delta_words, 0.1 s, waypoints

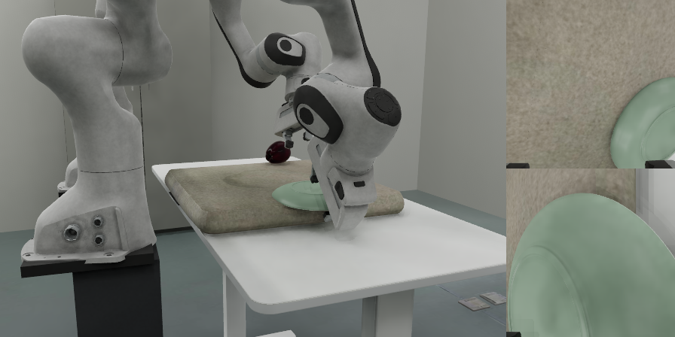R 140 240 934, -23 70 68, 23 72 -66, 77. L 111 152 1154, -12 88 -47, 50 -35 -79, 66. Camera 302, 0 19 98, 100 1 0

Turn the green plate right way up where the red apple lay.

R right 2 up 20 away 7 tipaway 0 open 1 L right 1 up 18 away 76 tipnear 2 ccw 6 tipleft 19 open 5
